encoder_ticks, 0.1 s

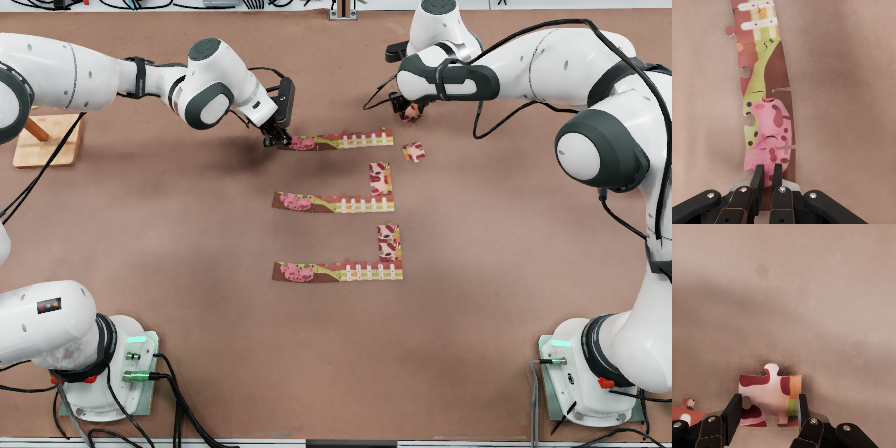R joints 25 47 5 -85 -3 132 13, 619 -176 28, -1 0 -100, 31 -95 -1, 51. L joints 16 52 -46 -111 33 152 51, 540 158 16, -3 -37 -93, -100 9 0, 12. Camera -87 6 1038, 35 2 -94, 1 -100 -2
2328,2587,2110,1079,2011,3545,2196,51,2227,2642,1520,787,2418,3780,2624,12

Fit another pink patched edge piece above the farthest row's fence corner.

2408,2611,2081,1135,2030,3522,2396,40,2224,2641,1526,784,2422,3782,2622,12
